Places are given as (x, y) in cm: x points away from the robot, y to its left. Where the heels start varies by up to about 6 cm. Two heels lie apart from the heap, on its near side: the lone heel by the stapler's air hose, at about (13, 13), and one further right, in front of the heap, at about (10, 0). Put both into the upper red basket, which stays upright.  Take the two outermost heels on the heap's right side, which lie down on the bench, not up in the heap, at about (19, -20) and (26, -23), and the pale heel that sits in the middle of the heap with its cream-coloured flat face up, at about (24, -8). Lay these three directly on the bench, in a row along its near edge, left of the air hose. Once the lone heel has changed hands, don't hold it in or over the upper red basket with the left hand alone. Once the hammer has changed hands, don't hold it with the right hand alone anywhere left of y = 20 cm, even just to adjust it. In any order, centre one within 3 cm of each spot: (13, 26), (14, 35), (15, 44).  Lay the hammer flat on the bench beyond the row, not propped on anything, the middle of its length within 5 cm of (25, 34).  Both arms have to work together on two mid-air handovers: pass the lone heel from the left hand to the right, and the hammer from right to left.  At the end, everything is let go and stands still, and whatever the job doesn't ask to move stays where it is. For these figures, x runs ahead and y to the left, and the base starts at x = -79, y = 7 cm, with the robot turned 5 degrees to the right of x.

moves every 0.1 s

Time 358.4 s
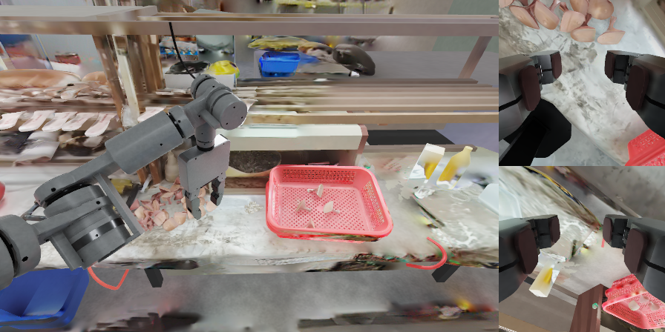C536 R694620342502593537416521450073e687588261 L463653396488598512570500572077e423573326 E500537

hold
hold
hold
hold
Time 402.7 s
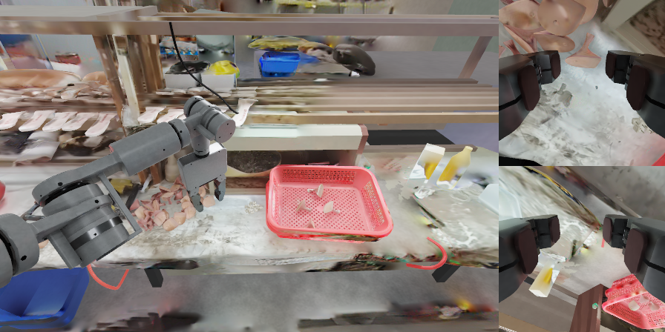C536 R694620342502593537416521450073e687588261 L461669418495598521583492556078e422572326 E500537

hold
hold
hold
hold
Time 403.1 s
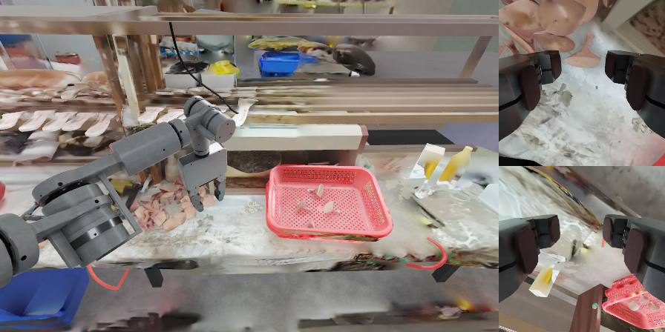C536 R694620342502593537416521450073e687588261 L461669418495598521583492556076e422572326 E500537

hold
hold
hold
hold
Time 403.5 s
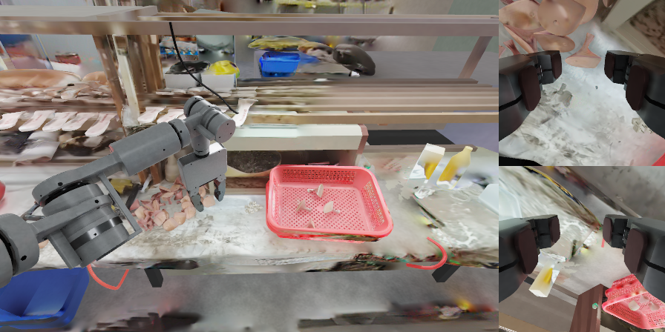C536 R694620342502593537416521450073e687588261 L461669418495598521583492556077e422572326 E500537

hold
hold
hold
hold
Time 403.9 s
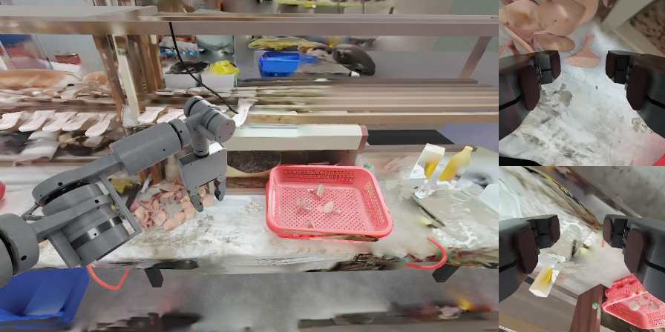C536 R694620342502593537416521450073e687588261 L461669418495598521583492556078e422572326 E500537

hold
hold
hold
hold
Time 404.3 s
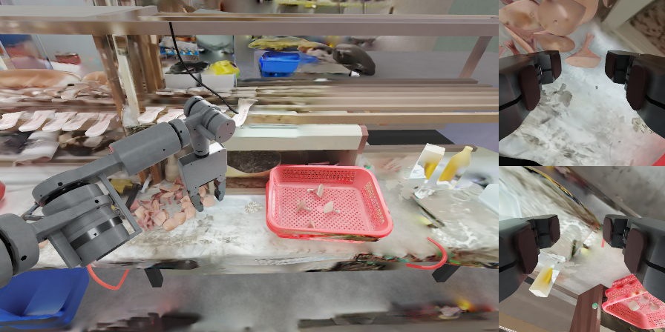C536 R694620342502593537416521450073e687588261 L461669418495598521583492556076e422572326 E500537

hold
hold
hold
hold
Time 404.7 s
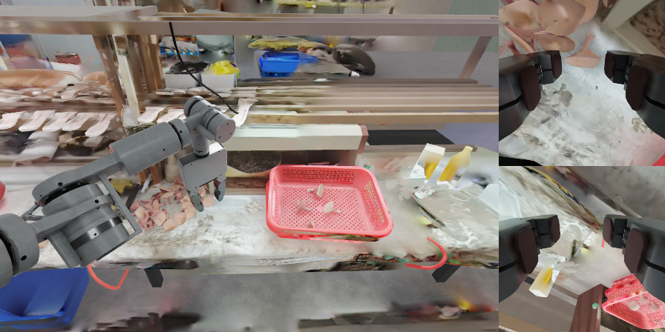C536 R694620342502593537416521450073e687588261 L461669418495598521583492556077e422572326 E500537

hold
hold
hold
hold
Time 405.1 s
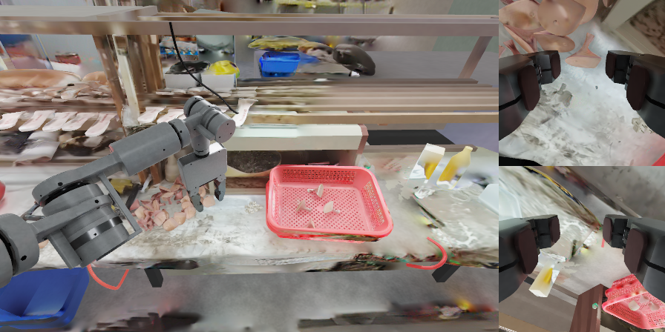C536 R694620342502593537416521450073e687588261 L461669418495598521583492556078e422572326 E500537

hold
hold
hold
hold
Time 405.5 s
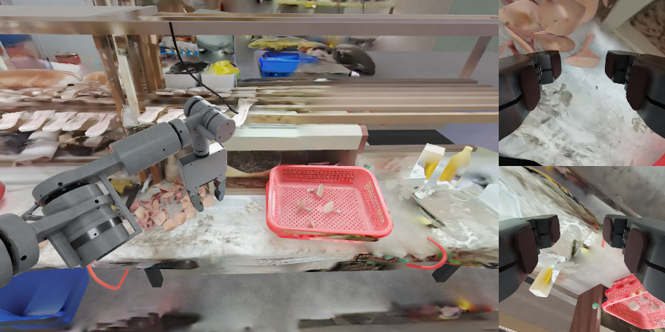C536 R694620342502593537416521450073e687588261 L461669418495598521583492556076e422572326 E500537

hold
hold
hold
hold
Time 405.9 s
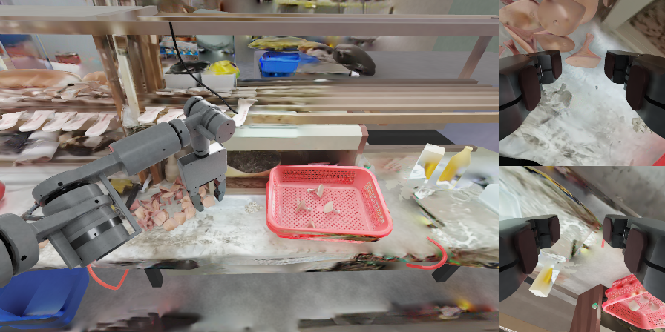C536 R694620342502593537416521450073e687588261 L461669418495598521583492556077e422572326 E500537

hold
hold
hold
hold
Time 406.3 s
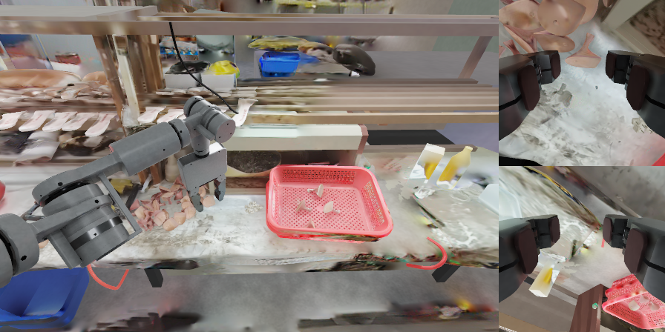C536 R694620342502593537416521450073e687588261 L461669418495598521583492556078e423572326 E500537

L500499500499500500486
L500499500499500500486
L500499500500500500495e497501501
Le495503501
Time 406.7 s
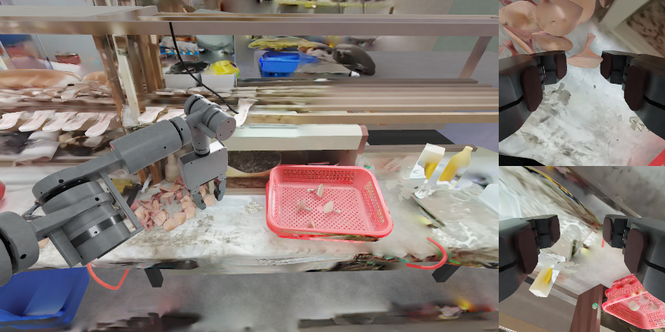C536 R694620342502593537416521450073e687588261 L462669419495598521583492556056e423571326 E500537

L499501500500500500496
L500500500500500500494
hold
hold
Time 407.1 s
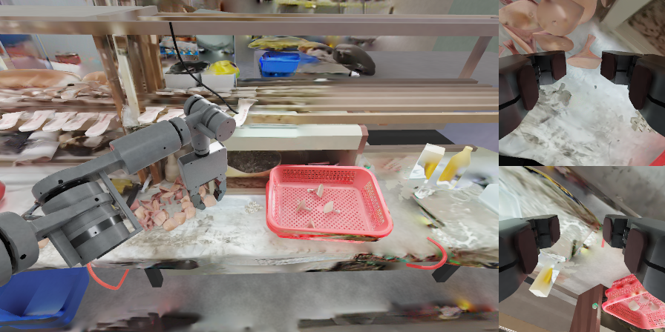C536 R694620342502593537416521450073e687588261 L462669419495598521583492556049e423571326 E500537

L503499495
L506497491
L506497493
L506497492
